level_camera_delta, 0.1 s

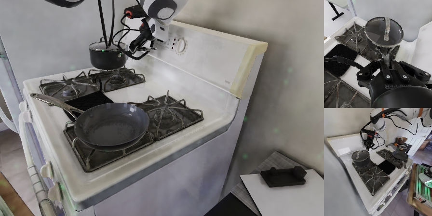R -123 266 898, -59 75 30, 39 -6 92, 21. Camera 423, 2 52 85, 100 -4 0

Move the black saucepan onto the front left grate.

R463498466500500499479
